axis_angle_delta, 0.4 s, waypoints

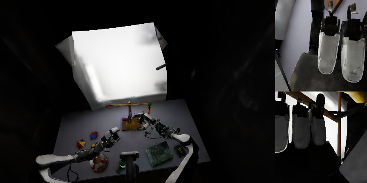R 480 -40 159, -26 83 50, -96 -29 -2, 87, tips 39 124 69, 40 8 78, 27 72 3, 40 72 -13, 54 69 -27. L 426 96 188, 76 -55 34, 28 -20 -94, 38, tips 29 -95 68, 27 -31 71, 28 -67 7, 43 -64 -4, 59 -60 -15. Camera -71 -33 1175, 65 -4 -76, -9 -100 -3

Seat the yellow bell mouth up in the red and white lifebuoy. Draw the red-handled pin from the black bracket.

right position: -0.3 0.3 -0.1; rotation: -0.13 0.80 0.59 0.5; gripper: 9.3; thumb: 0.0 -0.1 0.0; index: 0.0 0.1 0.0
left position: 1.6 -1.9 0.7; rotation: 0.35 -0.90 -0.27 17.3; gripper: 4.5; thumb: 0.0 0.0 0.0; index: 0.0 0.0 0.0
